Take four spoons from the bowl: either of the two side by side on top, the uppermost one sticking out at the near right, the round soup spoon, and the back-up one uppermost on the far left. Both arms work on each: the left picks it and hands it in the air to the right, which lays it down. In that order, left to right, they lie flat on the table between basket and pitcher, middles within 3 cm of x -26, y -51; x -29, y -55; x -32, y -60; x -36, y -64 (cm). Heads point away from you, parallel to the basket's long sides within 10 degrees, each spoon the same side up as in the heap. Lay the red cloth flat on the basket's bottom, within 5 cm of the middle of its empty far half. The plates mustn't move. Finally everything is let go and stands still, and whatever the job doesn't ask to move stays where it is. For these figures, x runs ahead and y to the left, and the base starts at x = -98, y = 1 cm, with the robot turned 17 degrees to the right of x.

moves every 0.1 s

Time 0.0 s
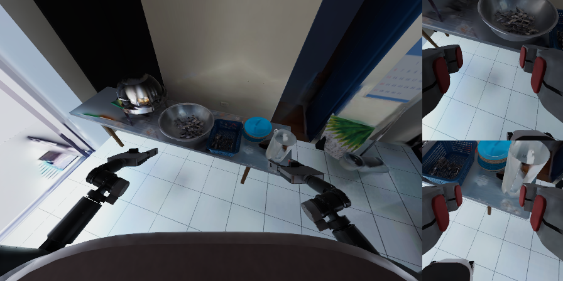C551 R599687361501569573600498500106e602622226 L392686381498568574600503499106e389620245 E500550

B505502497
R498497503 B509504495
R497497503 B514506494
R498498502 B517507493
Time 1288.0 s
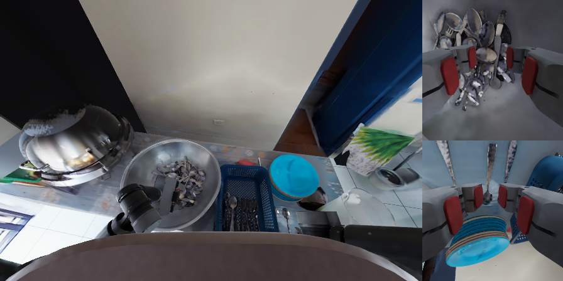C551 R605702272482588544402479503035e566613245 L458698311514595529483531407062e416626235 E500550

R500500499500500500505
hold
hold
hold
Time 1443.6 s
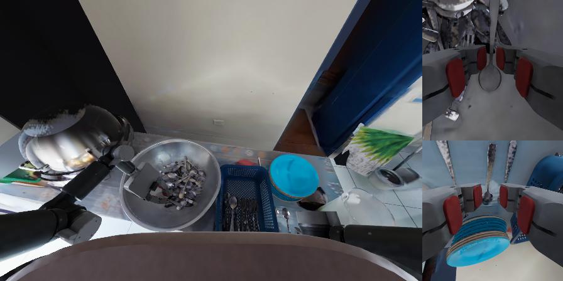C551 R605702272483588544402479503037e565613245 L432719315534593486464500407024e393612270 E500550

L500502500
L501503500
R500500500500500500505 L500503500
L500502500
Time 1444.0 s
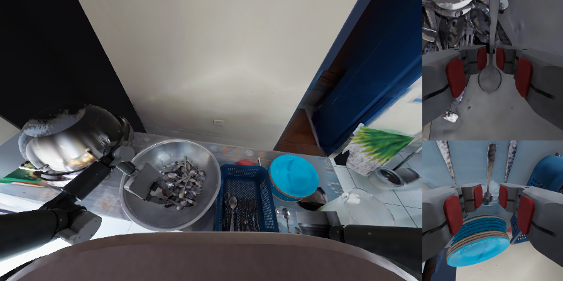C551 R605702272483588544402479503033e565613245 L432720315534593486464500407021e393612271 E500550

L500502501
R500500500500500500505 L500503501
L500502500
L501502500
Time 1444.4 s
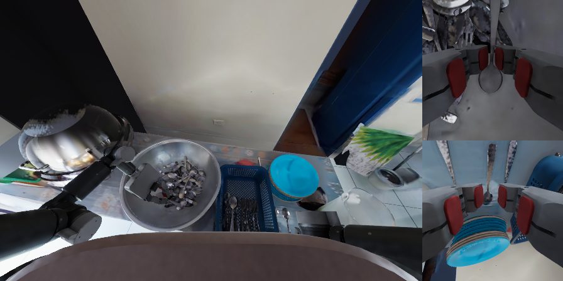C551 R605702272483588544402479503032e565613245 L432721315534593486464500407021e393612271 E500550

L501503501
R500500500500500500506 L500503501500500500505
hold
hold
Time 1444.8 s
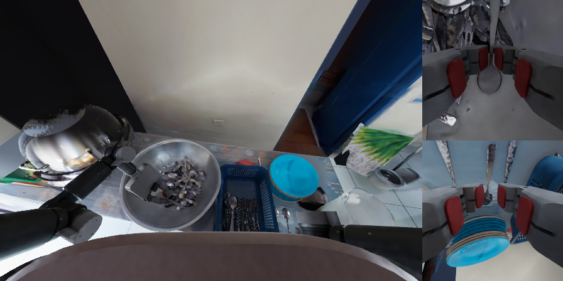C551 R605702272483588544402479503033e565613245 L432722315534593486464499407020e394611271 E500550

R500501500500500500506
hold
hold
R500500500500500500505
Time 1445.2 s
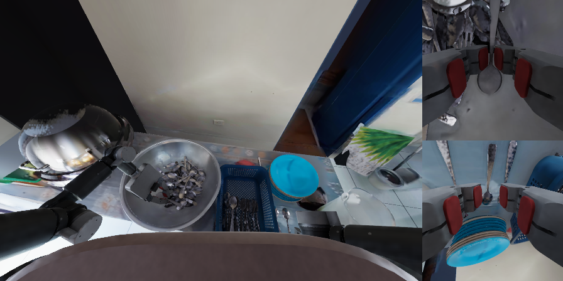C551 R605702272483588544402479503036e565613245 L433722315534593486464500407020e394611271 E500550

hold
hold
R500500500500500500505
hold
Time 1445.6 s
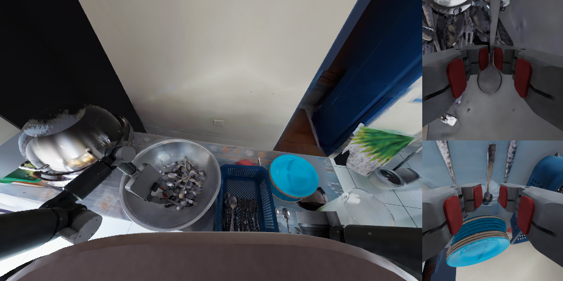C551 R605702272483588544402479503032e565613245 L433722315534593486464500407020e394611271 E500550

hold
hold
hold
hold
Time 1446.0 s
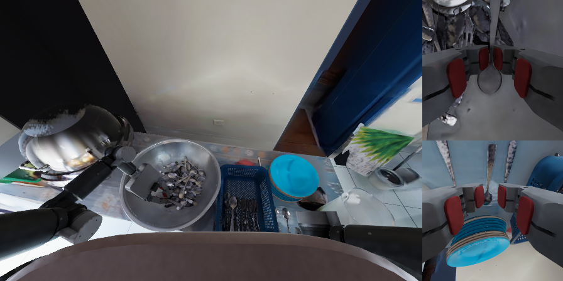C551 R605702272483588544402479503030e565613245 L433722315534593486464500407018e394611271 E500550

hold
hold
hold
hold
